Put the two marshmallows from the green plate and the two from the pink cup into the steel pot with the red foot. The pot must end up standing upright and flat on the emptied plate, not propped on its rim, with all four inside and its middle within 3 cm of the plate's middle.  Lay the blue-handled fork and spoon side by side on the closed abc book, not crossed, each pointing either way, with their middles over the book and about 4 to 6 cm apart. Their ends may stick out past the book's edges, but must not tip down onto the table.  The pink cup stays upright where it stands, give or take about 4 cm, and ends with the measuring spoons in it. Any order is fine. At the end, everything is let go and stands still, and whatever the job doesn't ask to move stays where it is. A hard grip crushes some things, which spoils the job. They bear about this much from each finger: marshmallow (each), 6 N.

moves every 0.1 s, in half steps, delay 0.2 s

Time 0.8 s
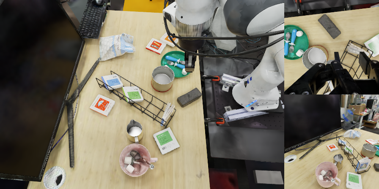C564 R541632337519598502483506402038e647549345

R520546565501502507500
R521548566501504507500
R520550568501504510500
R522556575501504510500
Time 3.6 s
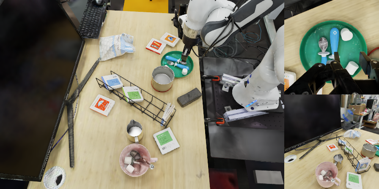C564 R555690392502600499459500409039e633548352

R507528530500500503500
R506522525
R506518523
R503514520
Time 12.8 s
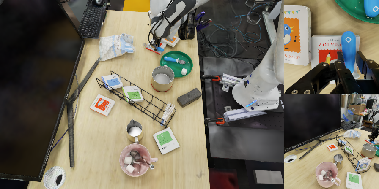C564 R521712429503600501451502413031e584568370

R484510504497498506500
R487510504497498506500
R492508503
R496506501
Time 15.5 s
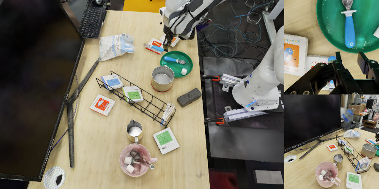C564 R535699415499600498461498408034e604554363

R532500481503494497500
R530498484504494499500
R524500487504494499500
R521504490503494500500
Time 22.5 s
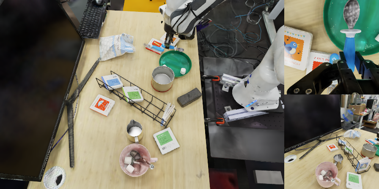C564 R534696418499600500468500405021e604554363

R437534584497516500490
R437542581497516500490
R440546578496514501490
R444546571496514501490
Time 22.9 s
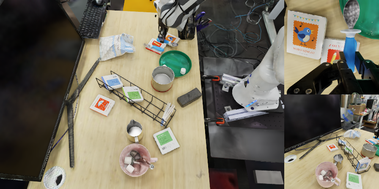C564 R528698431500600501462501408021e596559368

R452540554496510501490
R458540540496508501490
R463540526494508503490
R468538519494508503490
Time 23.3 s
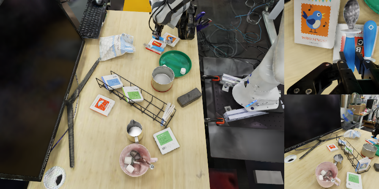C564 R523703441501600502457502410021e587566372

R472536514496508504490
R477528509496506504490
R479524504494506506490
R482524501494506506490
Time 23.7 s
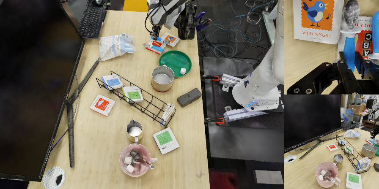C564 R520708444502600502455503411021e583570375

R483524500494504506490
R483522500497504506490
R483520500497502506490
R483520500497502506490
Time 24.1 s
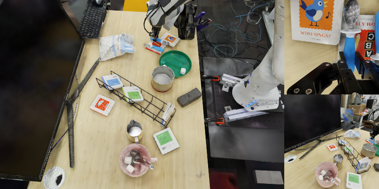C564 R520711444503600501454502411021e582572376

R482516501499504507517
R482514501499504507517
R482514501499504507517
R482512501499504507509
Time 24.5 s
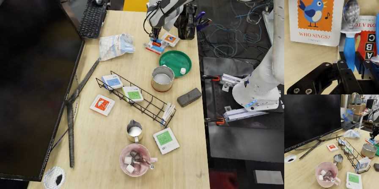C564 R520712444503600501454502411025e581572376

R482512501499504507500
R482510501499504507500
R486510503497502506500
R492506503
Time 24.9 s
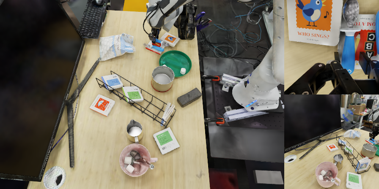C564 R519712444502600500453501412038e581573377

R497504503
hold
hold
hold
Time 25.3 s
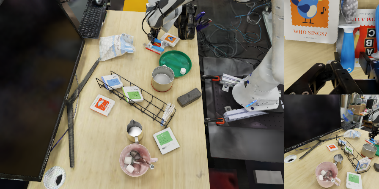C564 R518714444500600500452500413038e580574378

hold
hold
hold
R507464490500504500500
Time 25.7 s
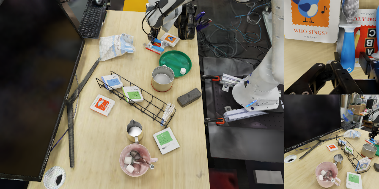C564 R518714444500600499453500412038e580574378

R513430482500508500500
R530418459500514500500
R549416433500520497500
R569424413499524496500
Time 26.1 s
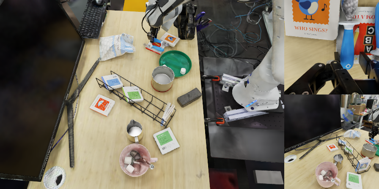C564 R517711445499600500452499412038e582572377

R566444422500520494500
R573454418500520494500
R576460418501520493500
R582464412503522494500
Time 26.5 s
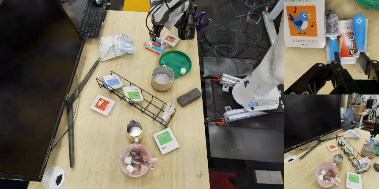C564 R521702436498600499445498416038e589565371

R569468428504518496500
R569470425503518497500
R572472422503520497500
R577472413504522499500
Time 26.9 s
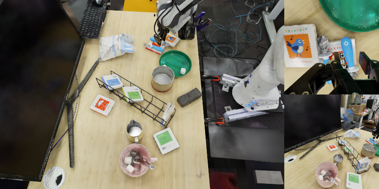C564 R528699426499600498439498421038e596559366

R566474428504518499500
R568476423503518500500
R569478419503520500500
R575480413503522500500
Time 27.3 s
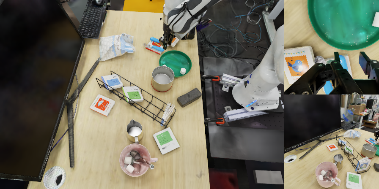C564 R535697417500600498433499426038e604554362

R563482428503518500500
R563486422503518500500
R563488422503520500500
R563492419503520500500
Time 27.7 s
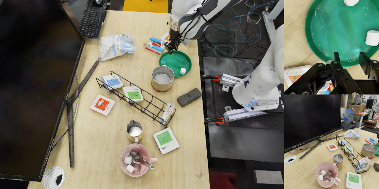C564 R542696407500600499427499432038e613551359

R558492422501518501500
R549496431501516501500
R542498443503514503500
R537500452503512503500
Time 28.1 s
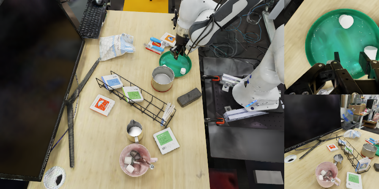C564 R549696398501600499422500438038e620549357

R532502459503510500500
R530500465503508500500
R525500469503508500500
R523498474503506500500
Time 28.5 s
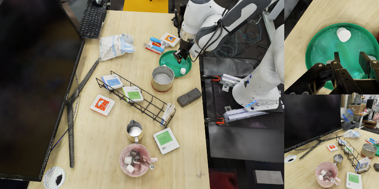C564 R553697393500600499419499441038e624548355

R521502476503506500500
R518506479503506500500
R518506482503506500500
R515504484503506500500
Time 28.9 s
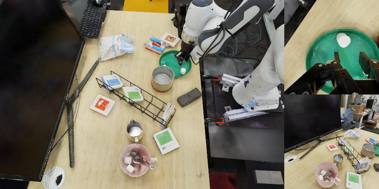C564 R554698390500600499418499443038e625548355

R514502486
R513500487
R511498486
R510498487
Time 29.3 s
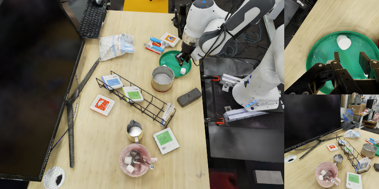C564 R555699390500600499417499444038e625548355

R508498489
R507496490
R503494494
R501496499
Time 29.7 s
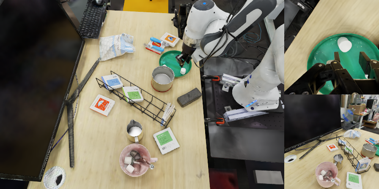C564 R556699389501600500417500445038e626548355

hold
hold
hold
hold
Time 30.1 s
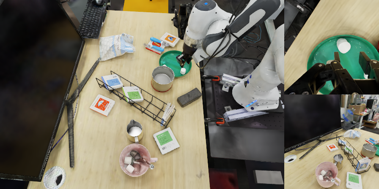C564 R556698388500600500416500445038e627548354

hold
hold
hold
hold
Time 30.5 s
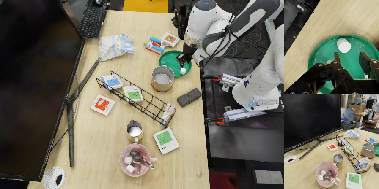C564 R556698388500600500416500446038e627548355

R497530506
R494558509
R494576509
R497584508
R497576508
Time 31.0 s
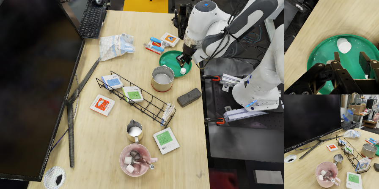C564 R556701388499600500416499446038e624549355

R496564510
R492550511
R487540510
R487532507
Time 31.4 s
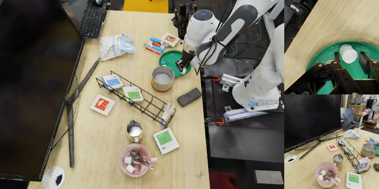C564 R557710388500600500416500446038e612551357

R489528506
R489522506
R490518507
R492514509
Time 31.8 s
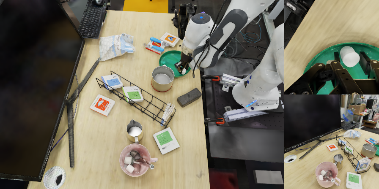C564 R557714388500600500416500446038e607552357

R492510509
R493510507499498501485
R493510507499498501485
R494510509500498500488
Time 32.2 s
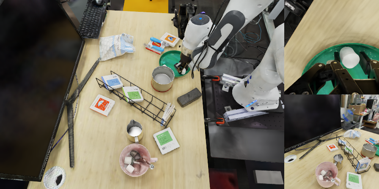C564 R556714388500600500416500446037e605553357

R496508507
R499506504
hold
R503474497
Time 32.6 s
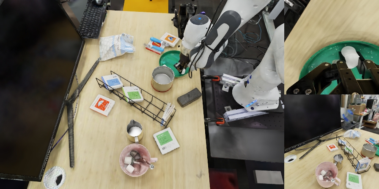C564 R556715389500600500417500445023e603554358

R504448496
R504410496
R506378489
R508394483497506503500
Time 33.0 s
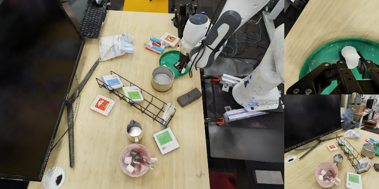C564 R555714391501600501418501443023e605553358

R513420482497506503500
R520454483
R527480484
R525490486
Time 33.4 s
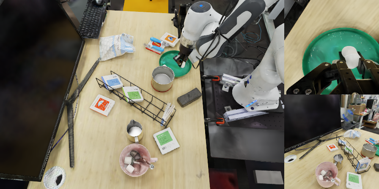C564 R553702391499600500417499443023e619549356

R523492489
R517490491
R510490493
R504492493
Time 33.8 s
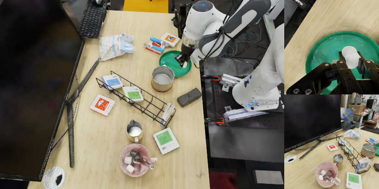C564 R555701390500600500417500444023e622549356

R499496493
R497500494
R496502499
R499504501
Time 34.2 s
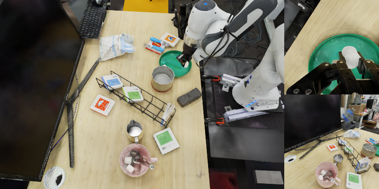C564 R556700389500600500416500445023e626548356

R499504504
R499504504
R499504504
R497504503
R497504503
R497504503
R497504503
R496490501499488499500
R494476500497476497500
R486462494496462496500
R477450489493452496500
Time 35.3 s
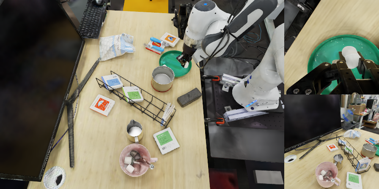C564 R556700389500600499417500444023e626548356

R467448482492448497500
R463452478492446497500
R460460472493444496500
R456468468491444494500
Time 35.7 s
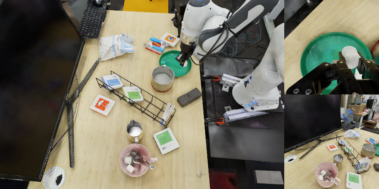C564 R553695387504600498431502428023e627548355

R455476466491444494500
R452484466491446494500
R449494466491446492500
R448502465493446490500
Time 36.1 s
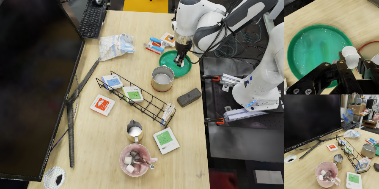C564 R547690383508600498453502412023e627548355

R445508465493446490500
R443514463493446490500
R445518462494446489500
R445520462494446489500
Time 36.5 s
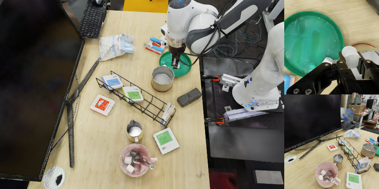C564 R541690379513599499478502402023e621549354

R449526463494446489500
R450532465494446489500
R463542475494452489500
R476546482496460490500
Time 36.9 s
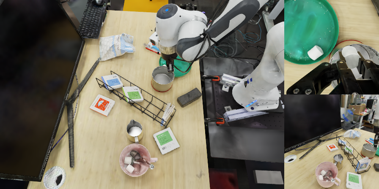C564 R534692374518598503505502400023e612551352

R486544489496468493500
R490538493497478497500
R490532496497486500500
R489526497497492503500
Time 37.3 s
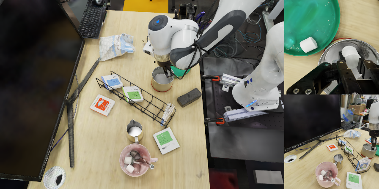C564 R532698372523597506523501403023e604553351

R489524497497494503500
R490520496497494503500
R490520496497494503500
R490520496497494503500
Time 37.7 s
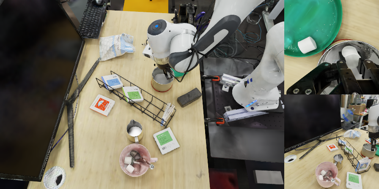C564 R533702372523597507525501403023e600555350

R490516496496496504511
R489512494496496504511
R490508493496496504508
R490504493496496504500
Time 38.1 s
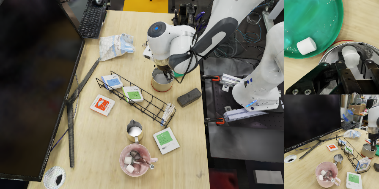C564 R533704372524597507526501403030e599555350

R490504493496496504500
R490504493496496504500
R493504493496496504500
R494504494
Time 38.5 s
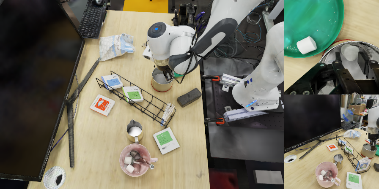C564 R533704372523597507526501404034e598555350

R499502496
hold
hold
hold
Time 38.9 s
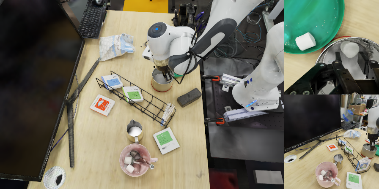C564 R531705372522597506528500404034e598556350

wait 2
R494468497
R487434496
R484396504500498503500
R484364513499494504500
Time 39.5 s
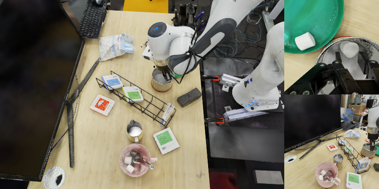C564 R531704372521598506528500404034e599555350

R499358547497486508516
R516364581497480511516
R530408603499478513514
R540452610499478513500
